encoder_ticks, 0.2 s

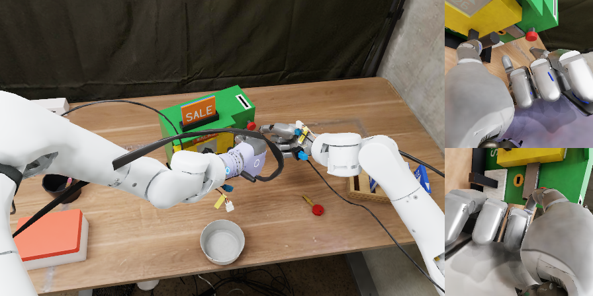R joints -36 -33 -16 -111 75 -58 -42, 630 -114 196, 39 88 -26, -37 41 84, 0, tips -53 -158 222, -53 -162 224, -30 -142 132, -9 -145 129, 10 -152 121. L joints -60 23 149 -116 59 27 -6, 566 -37 183, 85 17 -50, 19 -98 0, 39, tips -58 148 217, -57 197 218, -24 157 120, -4 160 116, 15 165 107. Camera 35 94 876, 62 -11 -77, -18 -98 0
1633,1669,1866,781,2900,1388,1572,0,-53,-158,222,-53,-162,224,-30,-142,132,-9,-145,129,10,-152,121,1365,2314,3747,732,2720,2357,1984,39,-58,148,217,-57,197,218,-24,157,120,-4,160,116,15,165,107

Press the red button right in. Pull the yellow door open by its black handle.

1634,1670,1864,782,2899,1389,1570,0,-53,-158,222,-53,-162,224,-30,-142,132,-9,-145,129,10,-152,121,1373,2312,3746,750,2717,2352,1996,42,-58,148,217,-57,197,218,-24,157,120,-4,160,116,15,166,107
